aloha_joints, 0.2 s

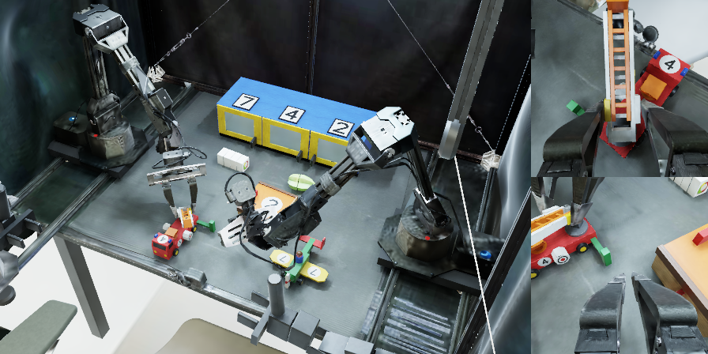R joints 41 24 20 -75 59 126, -163 -25 82, 46 71 -53, 84 -55 0, 5. L joints -10 4 49 77 -32 -47, -179 108 74, -61 -50 -62, -62 78 -2, 35. Camera -963 -468 1076, 67 30 -68, 41 -91 0
[-0.183, 0.073, 0.863, 1.348, -0.554, -0.812, 0.52, 0.724, 0.410, 0.350, -1.304, 1.026, 2.199, 0.07]

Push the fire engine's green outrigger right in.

[-0.140, 0.103, 0.793, 1.594, -0.622, -0.944, 0.00, 0.733, 0.538, 0.320, -1.381, 1.085, 2.321, 0.05]
